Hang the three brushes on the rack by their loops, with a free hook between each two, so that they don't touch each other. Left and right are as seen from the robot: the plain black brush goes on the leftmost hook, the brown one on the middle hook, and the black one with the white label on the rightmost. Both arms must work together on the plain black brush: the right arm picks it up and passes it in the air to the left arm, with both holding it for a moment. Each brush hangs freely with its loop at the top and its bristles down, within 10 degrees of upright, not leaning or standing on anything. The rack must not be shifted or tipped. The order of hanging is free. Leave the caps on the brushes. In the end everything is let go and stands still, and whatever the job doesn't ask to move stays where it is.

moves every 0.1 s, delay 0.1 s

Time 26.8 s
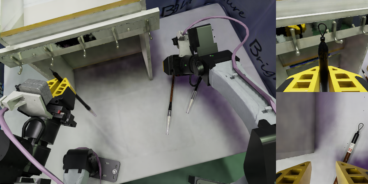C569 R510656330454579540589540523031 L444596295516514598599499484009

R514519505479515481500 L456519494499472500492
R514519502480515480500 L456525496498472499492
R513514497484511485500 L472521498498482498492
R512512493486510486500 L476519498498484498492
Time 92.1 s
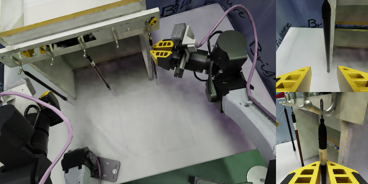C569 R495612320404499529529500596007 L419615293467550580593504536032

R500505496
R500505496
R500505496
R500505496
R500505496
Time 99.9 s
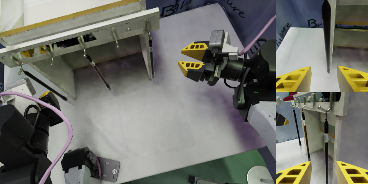C569 R513611313404498528528500596031 L419615293467550580593504536032

hold
hold
hold
hold
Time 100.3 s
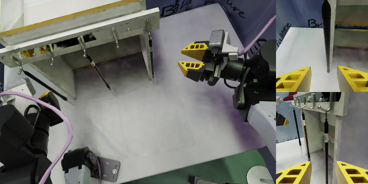C569 R513611313404498528528500596031 L419615293467550580593504536032

done
